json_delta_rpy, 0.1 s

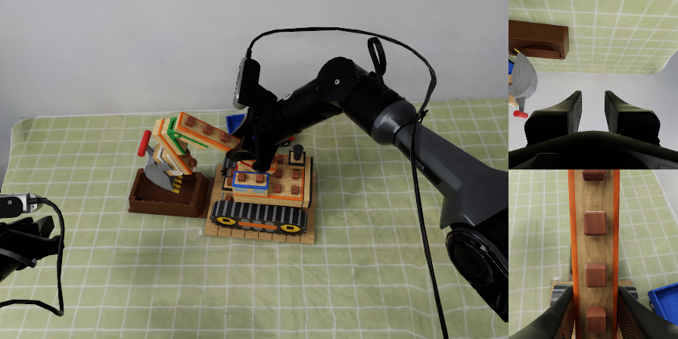R 385 60 204, 8 72 -69, 100 -9 2, 31. L 247 364 198, 76 3 -65, -5 100 -1, 24. Camera 13 -3 711, 54 5 -84, 1 -100 -5

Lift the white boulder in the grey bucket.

{"right": {"position": {"x": 0.6, "y": 1.4, "z": -1.6}, "grip": 0.27}}
